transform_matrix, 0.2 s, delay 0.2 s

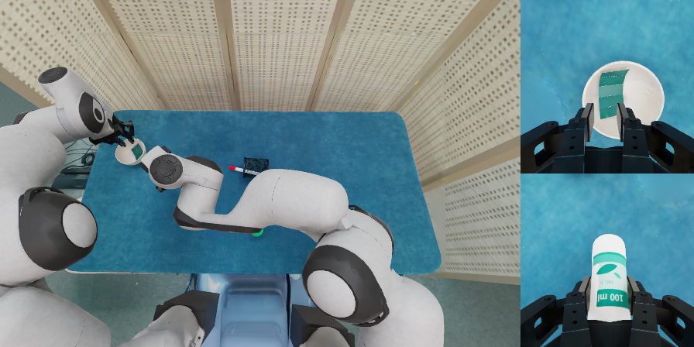R 489 344 133, 24 33 -91, 83 -56 1, 34. L 605 567 137, -1 0 -100, -56 83 0, 24. Camera 249 7 894, 36 4 -93, 13 -99 1
right matrix: 0.509 0.826 0.242 0.489 0.757 -0.563 0.331 0.344 0.409 0.015 -0.912 0.133; gripper: 0.034
left matrix: -0.827 -0.562 -0.008 0.605 -0.562 0.827 -0.003 0.567 0.008 0.002 -1.000 0.137; gripper: 0.024

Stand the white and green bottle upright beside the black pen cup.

right matrix: 0.347 0.937 0.031 0.500 0.935 -0.348 0.069 0.212 0.076 0.005 -0.997 0.158; gripper: 0.000
left matrix: -0.827 -0.562 -0.008 0.606 -0.562 0.827 -0.004 0.567 0.009 0.001 -1.000 0.137
